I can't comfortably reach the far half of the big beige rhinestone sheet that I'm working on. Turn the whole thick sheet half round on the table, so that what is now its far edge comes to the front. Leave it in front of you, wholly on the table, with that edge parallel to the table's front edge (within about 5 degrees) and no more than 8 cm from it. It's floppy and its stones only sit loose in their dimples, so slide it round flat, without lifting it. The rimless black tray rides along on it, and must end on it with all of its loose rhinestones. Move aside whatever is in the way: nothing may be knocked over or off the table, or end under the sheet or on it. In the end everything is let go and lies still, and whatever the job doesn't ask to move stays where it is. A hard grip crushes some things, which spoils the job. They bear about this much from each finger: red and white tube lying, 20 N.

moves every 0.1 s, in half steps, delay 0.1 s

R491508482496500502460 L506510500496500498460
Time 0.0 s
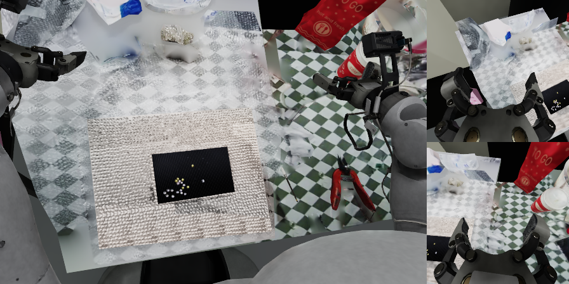C568 R603635338480559579597500524121e627629216 L463629328519557580597499477121e482625213

R484516467492500504460 L512520499494502494460
R474524447486498509460 L518528501490502492460
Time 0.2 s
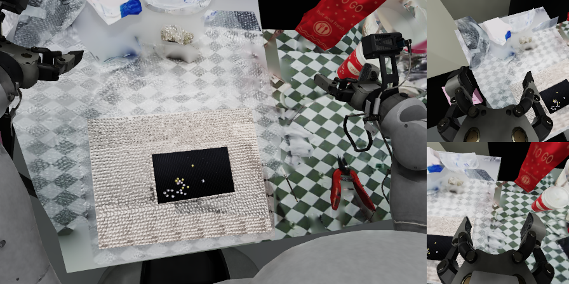C568 R602636335480560577597502524091e627629214 L464631328520558579597497477089e483625214

R469528437484498511460 L518530499488502491460
R469526439484498511460 L520528501488504491460e474496497
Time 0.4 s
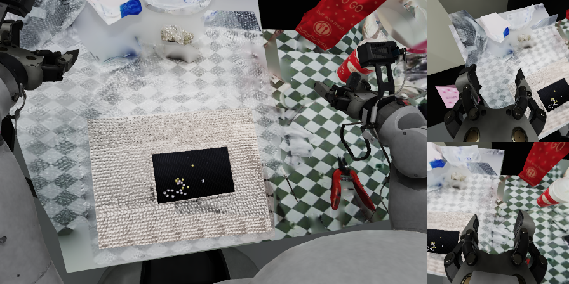C568 R600639329477563574597506524065e626628210 L465634328523561576597493477064e482625214

R469528437482498511460 L518530501488502491460e464494498
R469526437480498511460 L518532499486504491460
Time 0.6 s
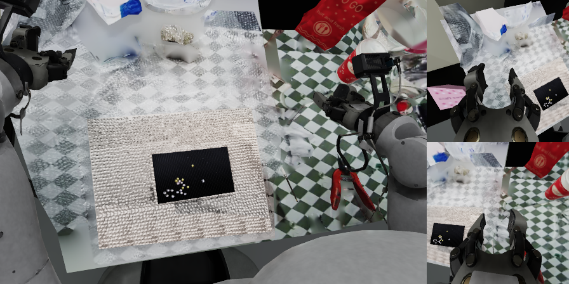C568 R597642323475567570596511524037e625628206 L467637328525563573597489476034e480625214

R467528435481498513464 L520534497483504489466
R467526435481498513478 L518528499483504489482
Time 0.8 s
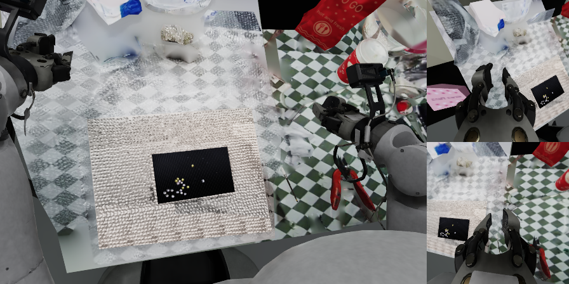C568 R594644317471570565596517524006e624627203 L469640328529566569596483476002e478624215

R467528431477498513495 L518528501485504489500e460490504
R469524437479498515500e509488470 L516526501486502491500e452486500
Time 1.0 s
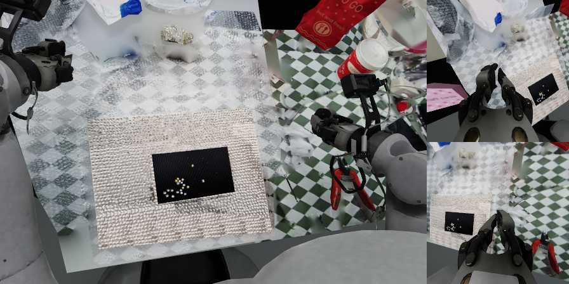C568 R591647310468574559595523523000e623626199 L471643328533568565594477476000e475623216

R469524437479498515500e517486471 L516532497484504491500
R471528435477498513500 L520530497483504489500
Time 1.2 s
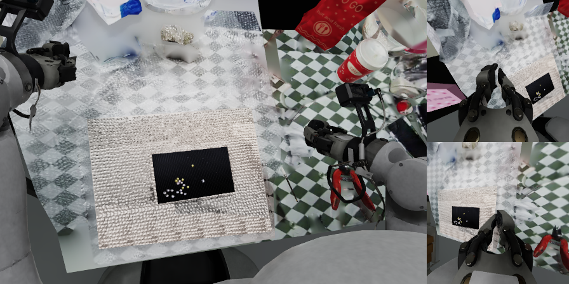C568 R588650304463576554593530521000e624625196 L473646327536571561593473476000e472623217

R471524439478498511500 L516524501486502491500e464486510
R471522439479498513500 L516524501486502491500e454482508
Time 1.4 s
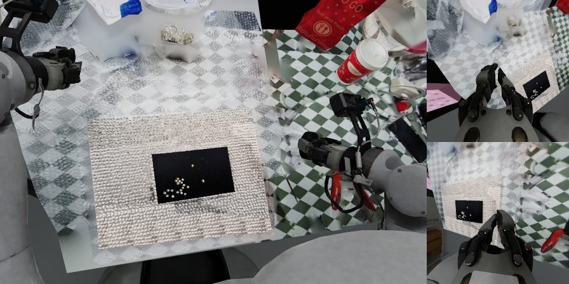C568 R586652299461578549592534520000e624624194 L474648328539572558592469477000e470622218

R469524435479498515500e523484473 L514530497484504491500
R473524441479500513500e533484478 L516526499485504489500
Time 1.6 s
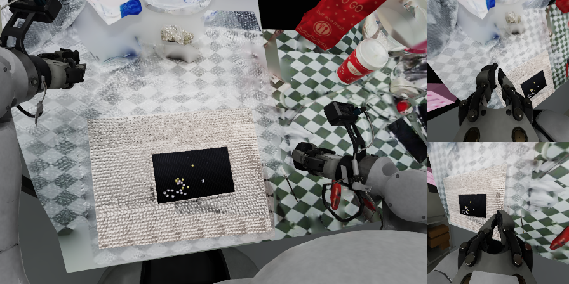C568 R582654292455579541589543516000e625622191 L476651327543574552590463478000e466620219

R475524439478496509500 L516524501485504489500e467484516
R471524435479496513500 L516526501483504489500e459478516
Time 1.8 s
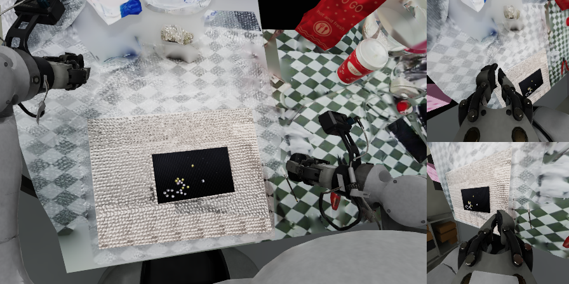C568 R579657286452580535588546514000e627621189 L478653328547574548588458479000e464619221

R471524437479498513500 L510528498484504493500
R473526437479498513500e531480481 L514526499486502491500
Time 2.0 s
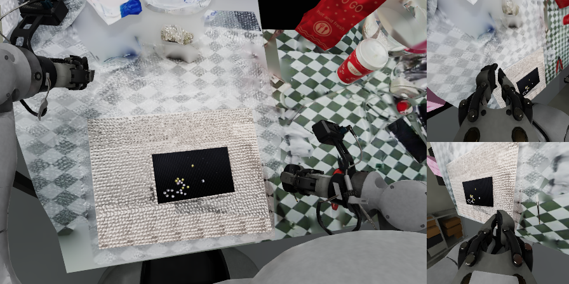C568 R576659280448580529585551511000e628619186 L479656327550575543587454480000e461617223

R471526435479498513500e539480482 L518524499485502489500e477484519
R477532431478496509500 L520526499485502489500e471480521
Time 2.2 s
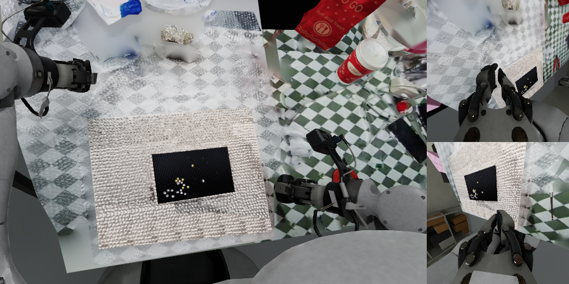C568 R573661274444579523582556507000e630617184 L482658327554575539584449482000e459616225

R471530431478498511500 L512530497484504493500
R469528433479498513500e519480481 L516530499484504491500
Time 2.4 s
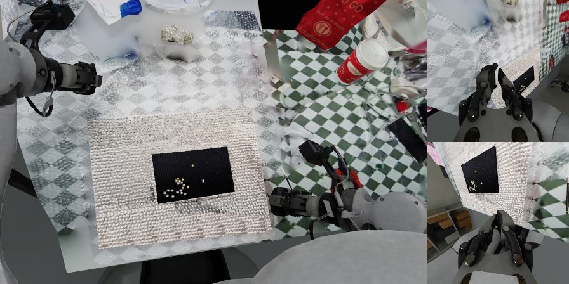C568 R571664268441579517580560504000e631615182 L483661327556575534583446484000e458615227

R469526433479498513500e525480485 L518526501485504489500
R475530433480496509500 L520530501485502489500e483482529
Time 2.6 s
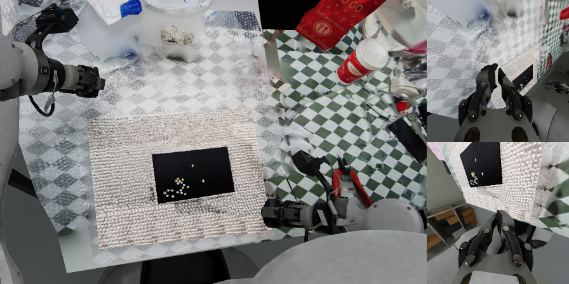C568 R568665263437577513577563501000e632614181 L484663327559575531581443486000e458614230

R473530433482498509500 L520532501485502489500e481478529
R473528439484498509500 L512534497486504493500
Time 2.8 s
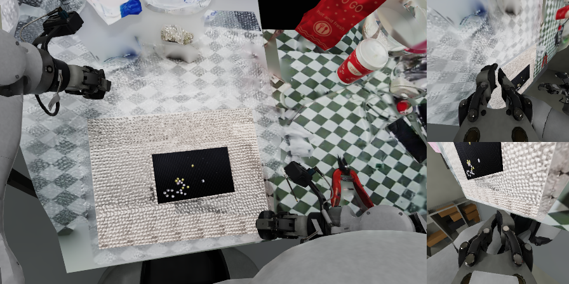C568 R566668257435575507576566498000e633612179 L487666327562573527578438488000e457613233

R480518457490500506500e512486489 L510522500492502494500
R485518469e514488493 L510520502494500496500
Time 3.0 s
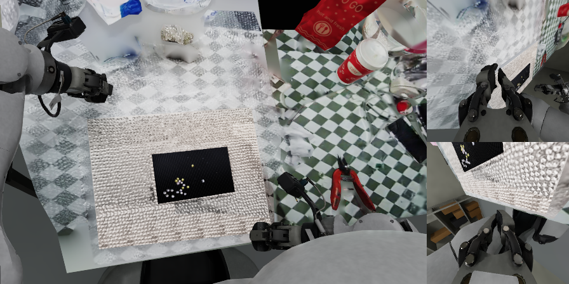C568 R563671252433574504574568495000e633611177 L487669327564573523576436490000e457612235

R489522468 L508522500e491488512
R489522468496498500500 L508522500496502498500e487486513
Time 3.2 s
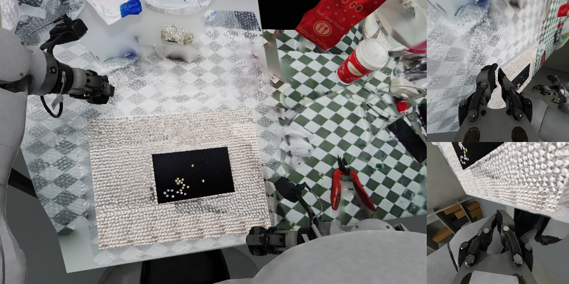C568 R562672249432573504573568494000e634610176 L489671327565572522575435491000e457611237

R491518476 L502520498
R491514482 L504516502
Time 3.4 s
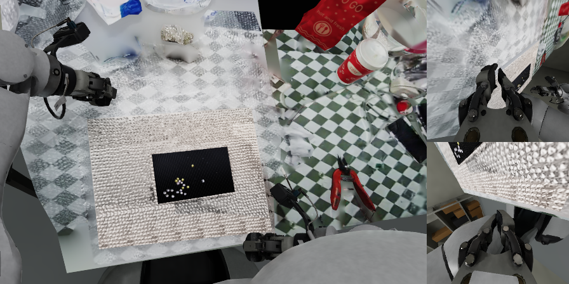C568 R561675246432573503573568494000e634609175 L489674327566573520575434491000e456610238

R493512484 L504512502498500498500
R493510486 L504512500
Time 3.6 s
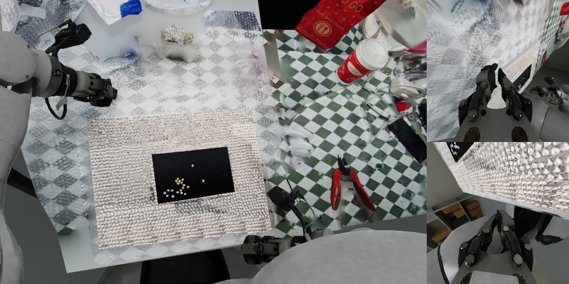C568 R560676245432573503573568494000e634608175 L489675327566572520575434492000e456610239

R493510486 L504508500e490490506
R493508486 L506508500e488488507
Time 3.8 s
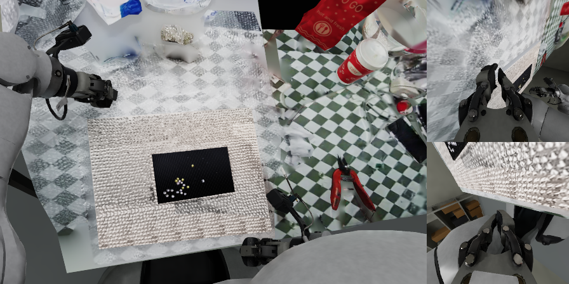C568 R560677244432573503573568494000e634608174 L491676327567572520574433492000e456610239

R493508486 L500512498498500500500
R496506492 L500508500
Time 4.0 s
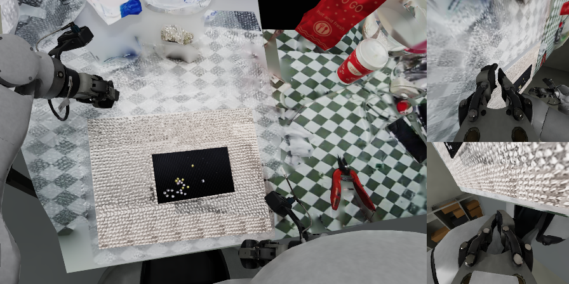C568 R559677243432573502573568494000e634607174 L490677327567572519574433492000e455609239

R498502494
hold
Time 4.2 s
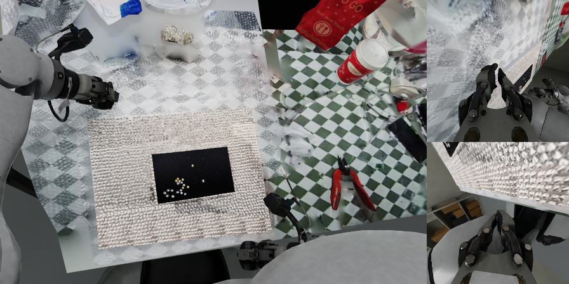C568 R559678243432573502573568494000e634607173 L490677327567572519574433493000e455609240

hold
hold
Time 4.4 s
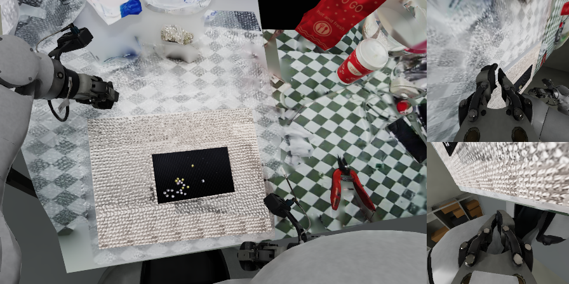C568 R559678242432573502573568493000e634607173 L490677327567572519574433493000e456609240

hold
R498506500 L500506500
R498512500 L500512500
R500514500 L500514500
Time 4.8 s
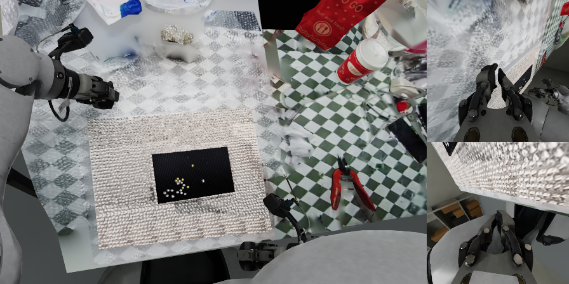C568 R559679242432573502573568494000e634607173 L490678327567572519574433492000e456609240

R500514500 L500514500
R500514502 L500514500
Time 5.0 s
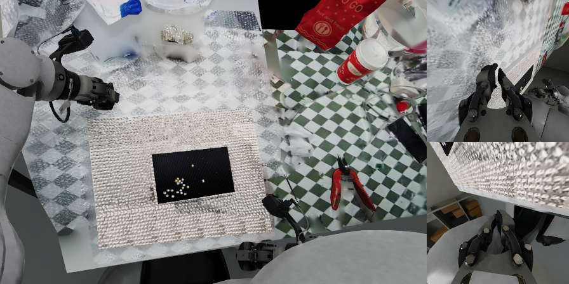C568 R559680242432573502573568494000e633608174 L491679327567572519574433492000e456609241

R500514502 L500514498
R498512502 L498514500e496492508
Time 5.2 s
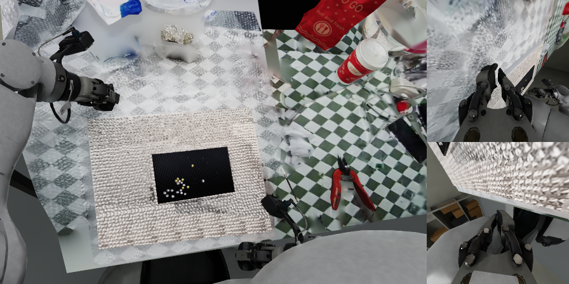C568 R559682242432573502573568494000e633608174 L491681327567572519574433492000e457609241

R498514500 L498514500e496492510
R498512500 L496512498
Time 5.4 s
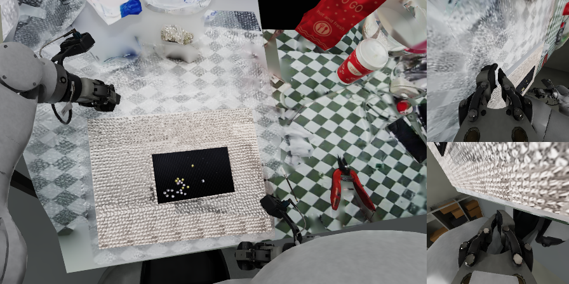C568 R559683242432573502573568494000e633608174 L491682327567572519574433492000e457609242

R500508500 L498510498
L500510500
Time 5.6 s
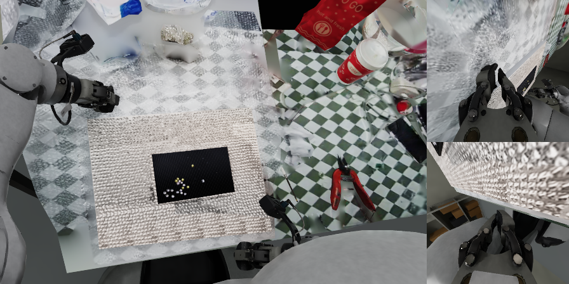C568 R559684242432573502573568494000e633609174 L491683327567572519574433492000e456608242

L500510500
L498508500
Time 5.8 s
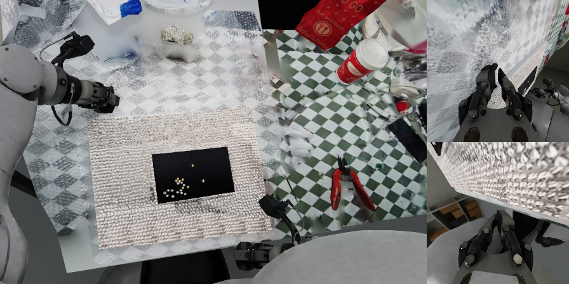C568 R559684242432573502573568494000e633609174 L491684327567572519574433492000e457608243

L498508500
L498508500
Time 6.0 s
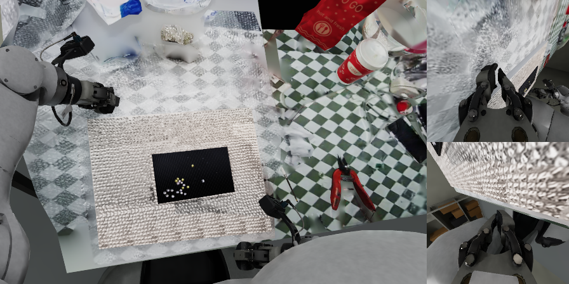C568 R559684242432573502573568494000e633609174 L490685327567572519574433492000e457608243

L500508500
L500508500
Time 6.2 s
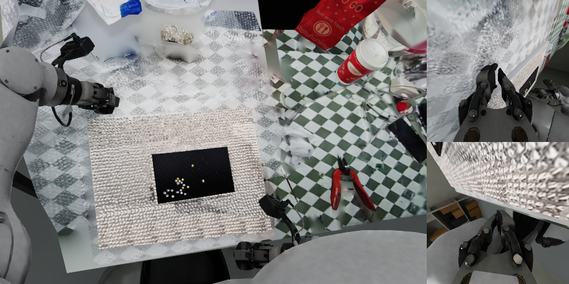C568 R559684242432573502573568494000e633609175 L490685327567572519574433492000e458608244

L500510500
L500510500
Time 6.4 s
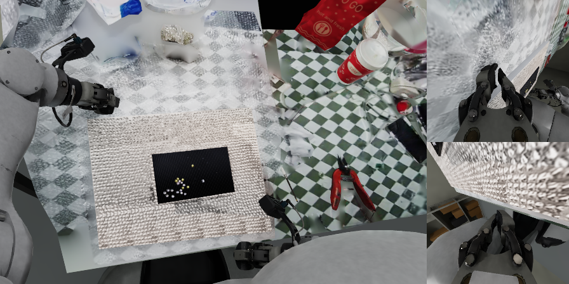C568 R559684242432573502573568494000e633609175 L491686327567571519574433492000e458608244

L498510498
L498514494
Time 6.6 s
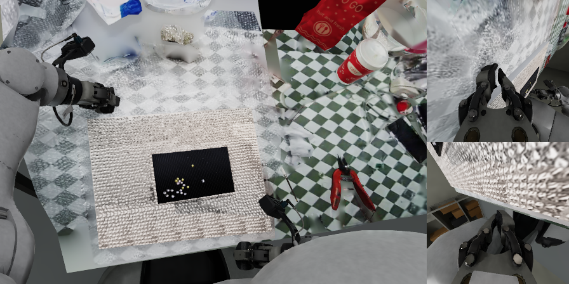C568 R559684242432573502573568494000e633609175 L491686328568571520573433492000e458608245

L500500500500500500500
L500500500
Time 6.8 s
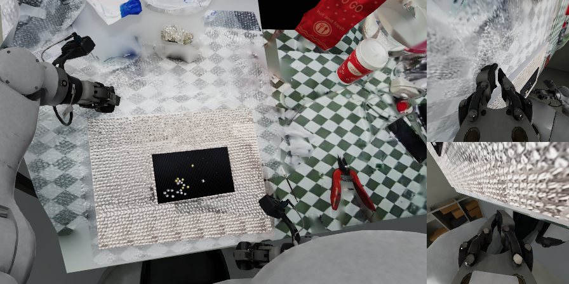C568 R559684242432573502573568494000e633609175 L491686328568571520573432491000e459608245

hold
hold
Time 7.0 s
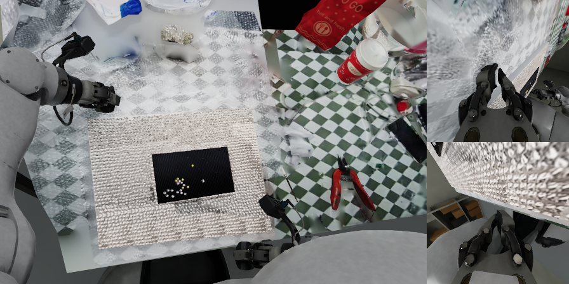C568 R559684242432573502573568494000e633609175 L491686328568571520573432492000e458608245

R500504502 L498494490
R498508504 L497488484496502502500
R498506508 L497492482
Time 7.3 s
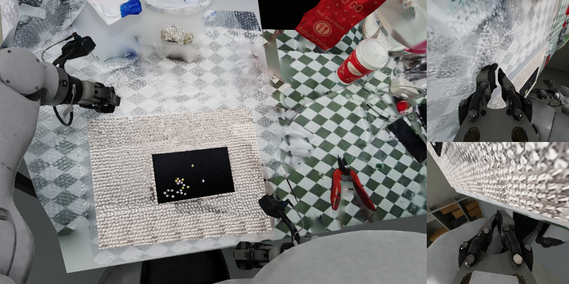C568 R559684243432573502573568494000e633609175 L491685327567571519574433492000e458608244

R499502512 L499498486
R499500512 L501502484
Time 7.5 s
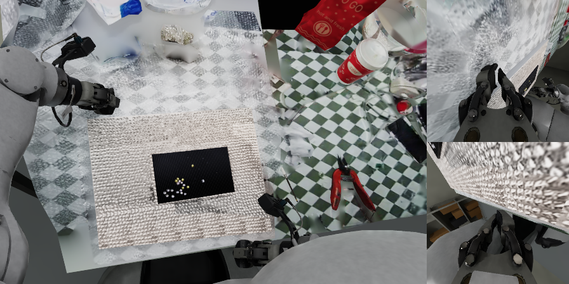C568 R559685244432573502573568494000e632610176 L491684326567572518574433492000e457609242

R499500514 L501500484
R501500516 L495500488
